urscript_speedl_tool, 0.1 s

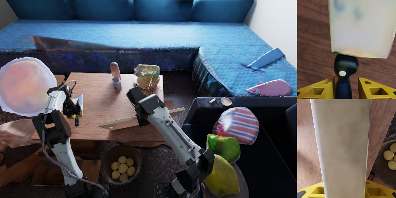R -10 590 351, -3 93 38, 21 38 -90, 15. L -463 769 460, 1 100 -2, 96 0 29, 23. Camera 830, 2 78 63, 100 -2 0

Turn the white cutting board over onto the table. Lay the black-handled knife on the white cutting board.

speedl(in_tool([0.026, 0.000, -0.025, -0.31, 0.04, -0.03]), a=5) # right
rq_move(255) # right
speedl(in_tool([0.000, 0.000, 0.000, 0.00, 0.00, 0.00]), a=5) # left
rq_move(255) # left
